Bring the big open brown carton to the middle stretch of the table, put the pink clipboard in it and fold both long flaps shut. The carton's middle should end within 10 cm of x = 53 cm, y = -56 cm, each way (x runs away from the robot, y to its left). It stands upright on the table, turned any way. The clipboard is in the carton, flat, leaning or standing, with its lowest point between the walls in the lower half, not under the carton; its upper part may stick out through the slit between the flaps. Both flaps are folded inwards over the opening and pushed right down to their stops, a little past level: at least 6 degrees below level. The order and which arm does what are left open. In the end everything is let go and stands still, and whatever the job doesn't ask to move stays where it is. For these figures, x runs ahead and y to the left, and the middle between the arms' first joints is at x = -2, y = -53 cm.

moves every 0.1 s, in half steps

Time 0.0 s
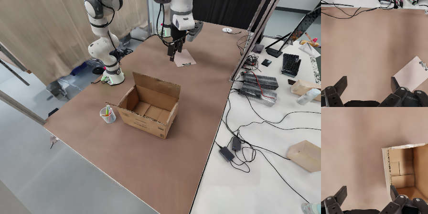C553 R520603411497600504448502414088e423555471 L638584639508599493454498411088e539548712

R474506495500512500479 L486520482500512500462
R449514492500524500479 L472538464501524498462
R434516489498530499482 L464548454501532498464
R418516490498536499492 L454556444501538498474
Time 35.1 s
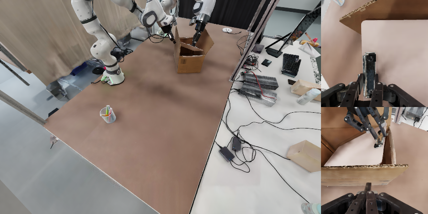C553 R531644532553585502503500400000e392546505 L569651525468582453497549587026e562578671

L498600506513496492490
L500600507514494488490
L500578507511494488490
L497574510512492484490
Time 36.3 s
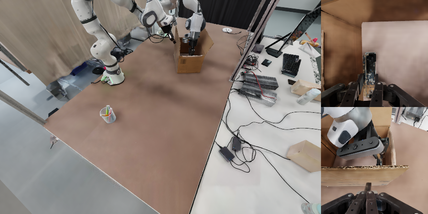C553 R531644532553585502503500400000e392546505 L568683525493593465497535594026e553586660

L503552512505496494490
L504546511504496495490
L504544511
L504542511504496498490
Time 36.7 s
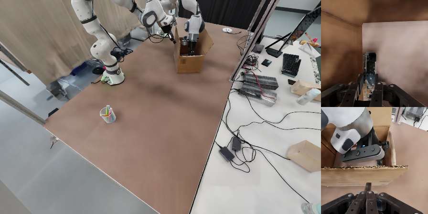C553 R531644532553585502503500400000e392546505 L568686525497594466497534594026e552587658

L506542509
L504544508502498497490
L504544505
L504544505
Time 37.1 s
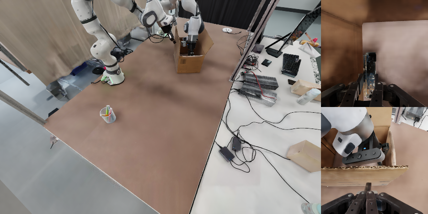C553 R531644532553585502503500400000e392546505 L568689525498594466497534594026e551588657

L505538506
L504534508
L504530508
L506528509
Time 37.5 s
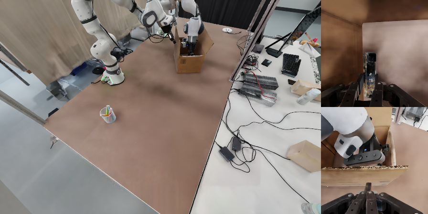C553 R531644532553585502503500400000e392546505 L568690524499594466497534594026e551589657

L506526509
L506524509
L506524509
L506524509
L504522508
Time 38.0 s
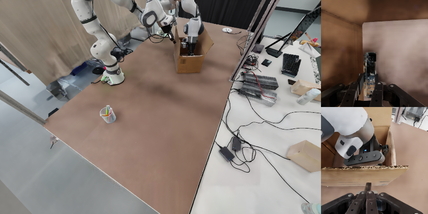C553 R531644532553585502503500400000e392546505 L568692525499594466497534594026e552589657

L504516508
L502510507
L501504508
L501502508
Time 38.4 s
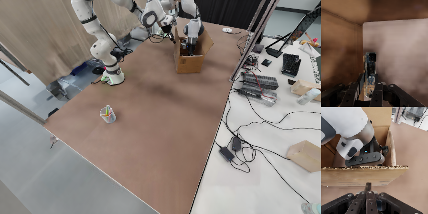C553 R531644532553585502503500400000e392546505 L569693524499594466497534594026e552590656

L501500508
L501500508
L501500508
L501500508
L501500508
L501500508
L501500508
L501500508
L501500508503500500514
L501500508503500500510
L501500508503500500510
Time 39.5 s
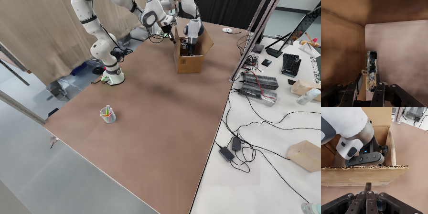C553 R531644532553585502503500400000e392546505 L569694525499594466496534594033e552590656

L500498507503500500505
L494490501
L492488497
L492488497
L492488497
L492488497
L492488497
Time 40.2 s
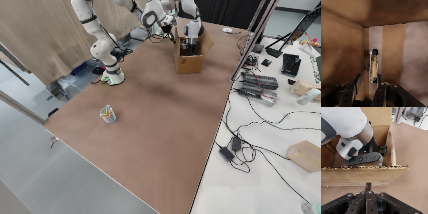C553 R531644532553585502503500400000e392546505 L569695526499594467496533594036e552590656

L494488498
L497460508
L500432517
L499438519
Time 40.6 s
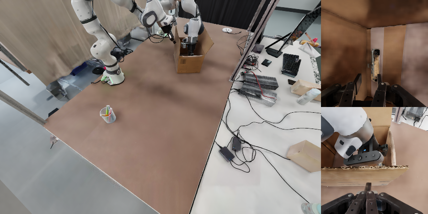C553 R531644532553585502503500400000e392546505 L569690526500594467497533594036e551588657

L497426530
L496420539
L497414545
L496432539
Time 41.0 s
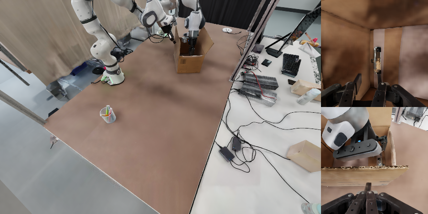C553 R531644532553585502503500400000e392546505 L570679528501594467497533594036e551581662

L495428541
L492426544
L491416546500500507500
L492432538500500507500
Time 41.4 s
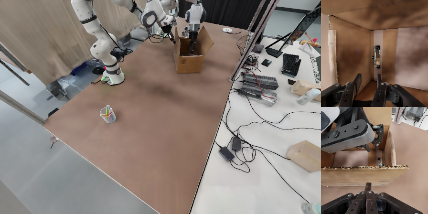C553 R531644532553585502503500400000e392546505 L571668532501594467497533594036e550574667

L499430542500500507464
L505428544500502507464
L510420547501504508466
L507436538500506507475
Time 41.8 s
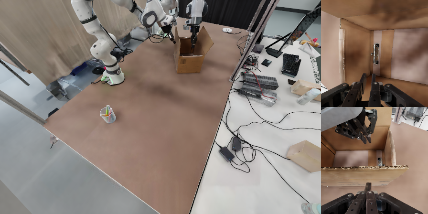C553 R531644532553585502503500400000e392546505 L573657537500595468494532595011e549569673

L513432539500508507484
L516432539500508510493
L522426541500508510500
L516440532498508509500
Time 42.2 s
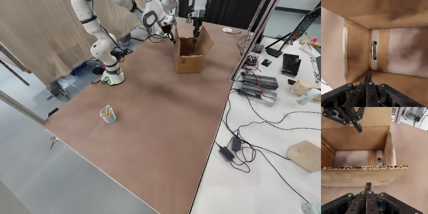C553 R531644532553585502503500400000e392546505 L577648543498595469494531595000e549565678

L522436531498508509500
L525434531497508510500
L531426533499510512500
L525438523497508510500
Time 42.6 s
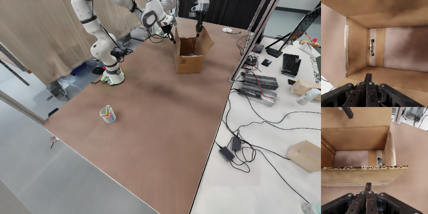C553 R531644532553585502503500400000e392546505 L582639549495595470494529595000e550562682

L534444525497508510500
L543452526497510510500
L556454532496510512500
L546462522496510509500
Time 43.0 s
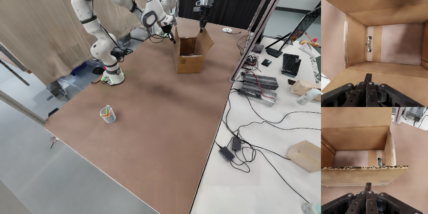C553 R531644532553585502503500400000e392546505 L590633555493596472494528596000e551560685

L551470522494508508500
L555476523496508509500
L564478527494508511500
L551480518494508508500
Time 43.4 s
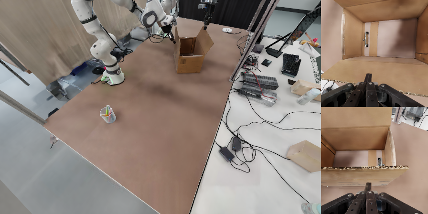C553 R531644532553585502503500400000e392546505 L600630561491596472494527596000e553560687

R527498500 L559486518493510510500
R553498502 L561494518493510510500
R576498501 L571498522494510511500
R566502501 L557500510493508510500
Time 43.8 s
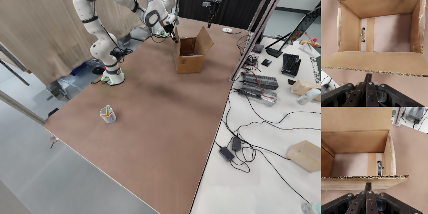C553 R537643532553585501503499400000e397546504 L609629567489596473494526596000e556561689

R574514505 L543528499492508507500
R580524506 L527556490492508507500
R581528508 L519572487492508507500
R581542508 L490574483491506506500
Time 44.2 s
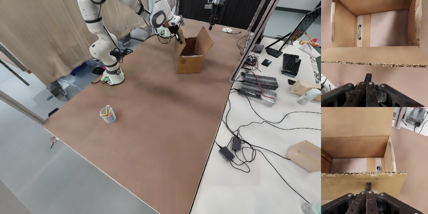C553 R547646532553585500503499400000e409548499 L613636569486596475495525597000e559563688

R576554509 L463568480489506504500
R562554511 L450550480489504502500
R549556511 L429526482490504500500
R539556511 L415504487491504498500
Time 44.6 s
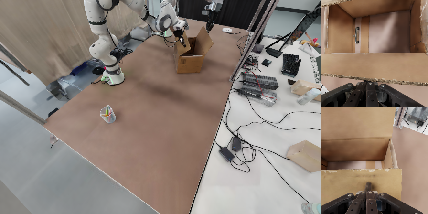C553 R555653531552585501502500400000e421551493 L606645567484595474496526597000e559562688

R531552515 L409490492491502498500
R521548518 L404490496493500500500
R515542521 L400500498493498500500
R510536520 L404508496493498500500
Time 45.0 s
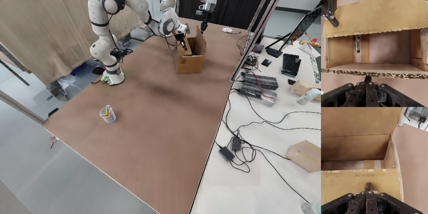C553 R558660530551586500501499400000e428554491 L593645567484595474498526596000e553558690

R506534519 L408524497493496500500
R505532521502496494500 L414536496493496500500
R502528521502496494500 L428538497493496500500
R502520521504496495500 L441546496494496501500
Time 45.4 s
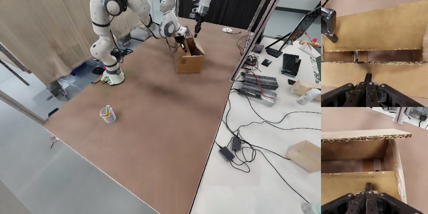C553 R559664530552586499501499400000e430556490 L580650567485595474498526597000e548556692

R499512522504496495500 L455548497493496502500
R499512522502496497500 L465546494492498501500
R499512522502496497500 L476542492492498501500
R499512522502494497500 L483536490492498501500
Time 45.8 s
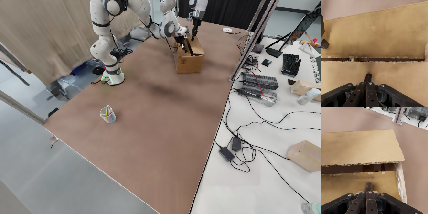C553 R559664530552585499500499400000e431556490 L576658568485595474498526597000e547556691

R497512520504494498500 L487530488492498501500
R497512520504494498500 L492526484492498501500
R497512520504494498500 L493522482493498502500
R497512520504494498500 L494522481493498502500
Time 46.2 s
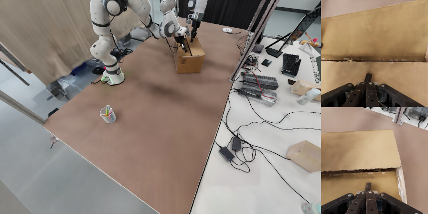C553 R559664530552585499500499400000e431556490 L575662569485595474498526597000e548556691

R497512520504494498500 L497520480493498502500
R497512520504494498500 L498522479492498501500
R496512519501494498500 L498518479492498501500
R496512519 L500514480492498501500
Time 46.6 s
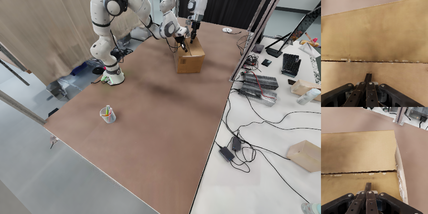C553 R559664531553585500501499400000e431556490 L574664568485595474497526596000e548557690

R494512518 L500508480493500500500
R494512518 L500506480493500500500
R493512517 L500506480493500500500
R493512517 L500506480493500500500
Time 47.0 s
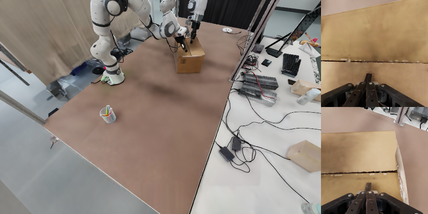C553 R559664531553585500502499400000e431556491 L574664568485595473497526596000e548557690

R494512515 L500506480493500500500
R492512514 L499506484494500501500
R492512514 L498506489
R492512514 L499506492
